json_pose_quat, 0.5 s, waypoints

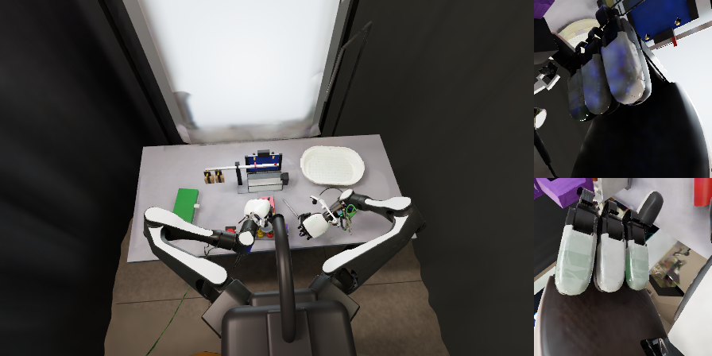R 285 -170 51, 11 6 -99, 52 -85 0, 40, tips 32 102 74, 36 40 80, 25 72 2, 41 69 -11, 56 66 -23. L 267 -3 156, -2 -77 -64, 100 -4 1, 18, tips 29 -95 72, 31 -54 78, 11 -76 7, 25 -76 -5, 40 -76 -18. Camera -139 41 1219, 50 -3 -87, -5 -100 1
{"right": {"position": [0.285, -0.170, 0.051], "rotation": [0.016, -0.961, -0.270, -0.059], "gripper": 0.040, "thumb": [0.032, 0.102, 0.074], "index": [0.036, 0.040, 0.080], "middle": [0.025, 0.072, 0.002], "ring": [0.041, 0.069, -0.011], "little": [0.056, 0.066, -0.023]}, "left": {"position": [0.267, -0.003, 0.156], "rotation": [0.297, 0.653, 0.628, -0.302], "gripper": 0.018, "thumb": [0.029, -0.095, 0.072], "index": [0.031, -0.054, 0.078], "middle": [0.011, -0.076, 0.007], "ring": [0.025, -0.076, -0.005], "little": [0.040, -0.076, -0.018]}}

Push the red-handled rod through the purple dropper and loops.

{"right": {"position": [0.288, -0.169, 0.017], "rotation": [0.015, -0.961, -0.269, -0.059], "gripper": 0.046, "index": [0.036, 0.041, 0.079]}, "left": {"position": [0.265, -0.003, 0.145], "rotation": [0.295, 0.653, 0.628, -0.302], "gripper": 0.000}}
